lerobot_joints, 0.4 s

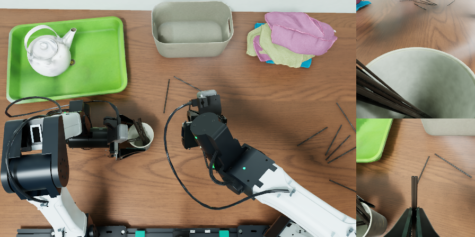R joints 46 74 48 -14 17 29, 299 -18 192, 73 32 -60, 23 -95 -21, 3. L joints 6 114 48 -37 76 103, 274 118 63, 6 -97 -23, -100 -6 0, 66. Camera 44 39 904, 33 -3 -94, -1 -100 3
{"right_j1.pos": 46.1, "right_j2.pos": 73.8, "right_j3.pos": 48.5, "right_j4.pos": -13.6, "right_j5.pos": 17.5, "right_j6.pos": 29.1, "right_grip.pos": 3, "left_j1.pos": 5.6, "left_j2.pos": 114.5, "left_j3.pos": 48.1, "left_j4.pos": -36.6, "left_j5.pos": 76.5, "left_j6.pos": 103.1, "left_grip.pos": 73}

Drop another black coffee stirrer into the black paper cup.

{"right_j1.pos": 55.7, "right_j2.pos": 80.1, "right_j3.pos": 49.3, "right_j4.pos": 0.8, "right_j5.pos": 22.4, "right_j6.pos": 20.7, "right_grip.pos": 0, "left_j1.pos": 5.6, "left_j2.pos": 114.5, "left_j3.pos": 48.1, "left_j4.pos": -36.6, "left_j5.pos": 76.5, "left_j6.pos": 103.1, "left_grip.pos": 72}
